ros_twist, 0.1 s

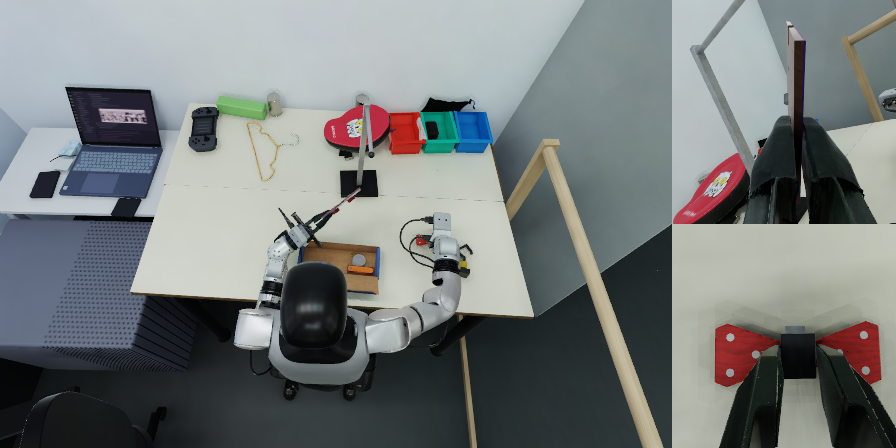R 358 -336 32, 57 -6 -82, -8 -100 2, 20. L 334 -4 209, 51 -77 39, -67 -63 -38, 4. Camera -186 -34 1072, 49 1 -87, 3 -100 1

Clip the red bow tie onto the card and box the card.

right_twist: {linear: {x: -0.036, y: 0.069, z: 0.013}, angular: {x: 0.04, y: 0.00, z: -0.79}}
right_gripper: {position: 0.006}
left_twist: {linear: {x: 0.000, y: 0.000, z: 0.000}, angular: {x: 0.00, y: 0.00, z: 0.00}}
left_gripper: {position: 0.000}
